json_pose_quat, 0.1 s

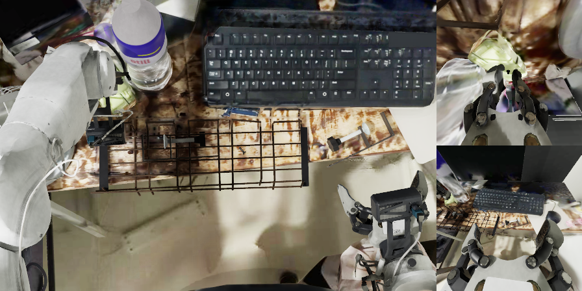R 354 -249 203, 95 13 -28, 14 -99 1, 120. L 585 227 40, 26 3 -96, -5 100 2, 14. Camera 188 15 1287, 20 -1 -98, -4 -100 0
{"right": {"position": [0.354, -0.249, 0.203], "rotation": [0.039, -0.798, -0.057, -0.599], "gripper": 0.120}, "left": {"position": [0.585, 0.227, 0.040], "rotation": [0.132, -0.024, 0.991, 0.011], "gripper": 0.014}}

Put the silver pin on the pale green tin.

{"left": {"position": [0.582, 0.226, 0.054], "rotation": [0.130, -0.026, 0.991, 0.010], "gripper": 0.015}}
